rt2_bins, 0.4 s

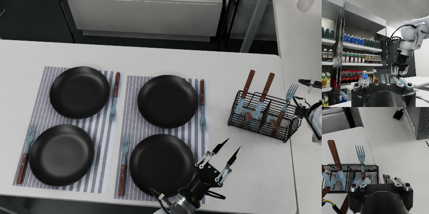R 615 -351 157, 43 -9 -90, -23 -97 -1, 30. L 476 -131 219, 79 -58 22, -59 -81 1, 36. Camera 147 31 1102, 43 4 -90, 9 -100 0

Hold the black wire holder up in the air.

0 139 126 105 128 128 130 236 128 128 128 128 128 128 157
